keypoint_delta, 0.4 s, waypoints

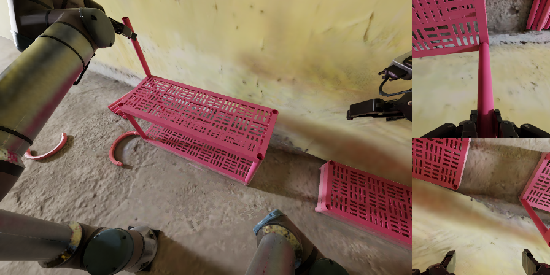R 393 340 265, 6 87 49, -99 0 12, 87. L -303 279 645, 40 71 59, -83 0 56, 24. Camera 763, -5 84 53, 100 6 0

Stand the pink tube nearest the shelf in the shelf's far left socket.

L500513500520500486481500513
